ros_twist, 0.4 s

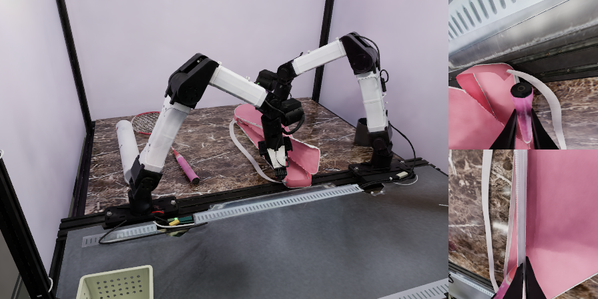R 288 -103 66, 5 25 -97, 16 -96 -24, 1. L 65 -47 47, 6 -23 -97, 28 94 -21, 21. Camera -764 375 618, 84 -24 -49, -28 -96 0

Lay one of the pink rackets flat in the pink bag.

right_twist: {linear: {x: 0.005, y: -0.004, z: 0.001}, angular: {x: 0.00, y: 0.00, z: -0.02}}
right_gripper: {position: 0.000}
left_twist: {linear: {x: -0.009, y: -0.045, z: -0.032}, angular: {x: 0.00, y: -0.06, z: 0.10}}
left_gripper: {position: 0.016}
